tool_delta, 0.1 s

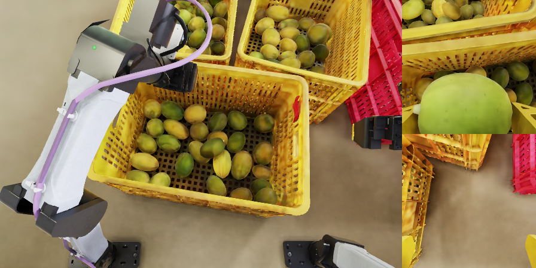R 392 449 185, 1 89 45, 100 -2 1, 93. L -62 445 326, 20 83 51, 96 -6 -28, 68. Camera 753, 0 93 36, 100 0 0

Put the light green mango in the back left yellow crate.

R500500500 L549492494498520508497
